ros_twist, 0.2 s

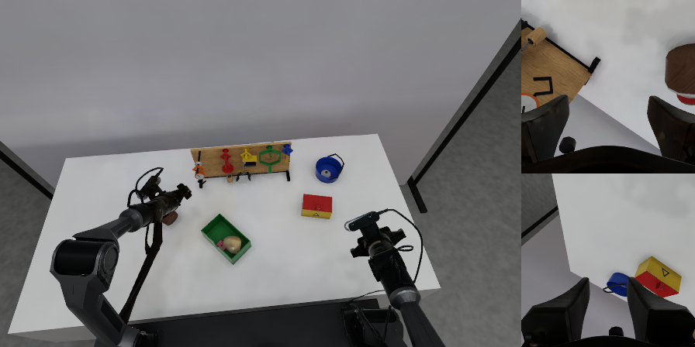R 223 -364 215, 59 -27 -76, -16 89 -44, 39. L 442 227 143, 62 -14 -77, -37 81 -45, 77. Camera -89 -33 1042, 56 -3 -83, -8 -100 -2

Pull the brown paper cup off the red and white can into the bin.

right_twist: {linear: {x: 0.000, y: 0.000, z: 0.000}, angular: {x: 0.00, y: 0.00, z: 0.00}}
right_gripper: {position: 0.040}
left_twist: {linear: {x: -0.019, y: 0.096, z: -0.093}, angular: {x: 0.34, y: 0.71, z: 0.57}}
left_gripper: {position: 0.080}
